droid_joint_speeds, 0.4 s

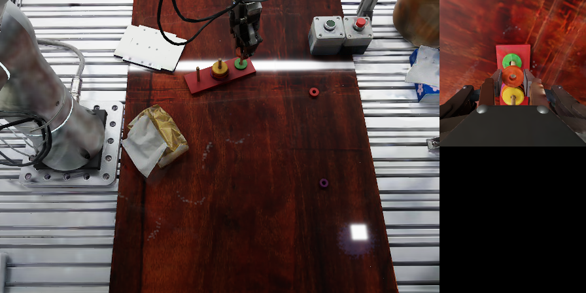R joints -20 -36 54 130 -50 51 51, 410 219 79, 0 0 -100, 36 -93 0, 30. Camera 360 -353 847, -1 38 -93, 100 0 0

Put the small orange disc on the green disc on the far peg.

[0.02, -0.02, -0.05, 0.01, -0.04, 0.03, 0.02, 1.00]
